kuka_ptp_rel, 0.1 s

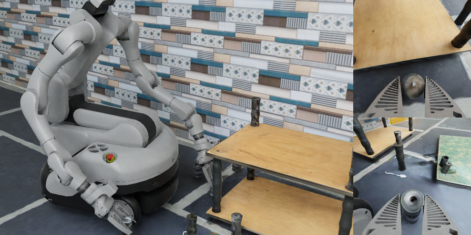R joints -90 -13 16 -83 4 3 26, 292 -360 122, 71 16 -68, 22 -98 0, 58. L joints 45 17 19 -69 -5 37 -15, 505 195 84, 46 -20 -87, -41 -91 -1, 59. Base. Camera 977 -1616 1118, -34 88 -34, 93 36 0

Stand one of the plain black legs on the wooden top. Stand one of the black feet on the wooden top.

R: PTP_REL {A1 -1.56, A2 -0.18, A3 0.87, A4 -4.02, A5 0.98, A6 -2.45, A7 0.38}
R: GRIP(17.7)
L: PTP_REL {A1 1.39, A2 1.00, A3 -0.94, A4 -5.22, A5 -0.29, A6 3.48, A7 -0.39}
L: GRIP(18.8)
